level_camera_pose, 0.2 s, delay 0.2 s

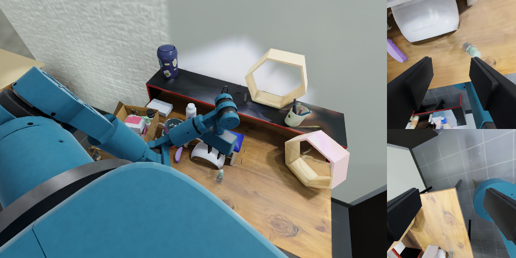R 563 631 -62, 18 96 20, -63 27 -73, 72. L 99 686 437, 0 100 0, 78 0 -62, 41. Base. Head 43 50. Camera 886, 1 77 64, 100 -1 0
R641658234518596520437527427072 L525672359500600500578500438041 B500500500 E500500

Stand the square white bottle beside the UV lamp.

L505667377500600500585500447042
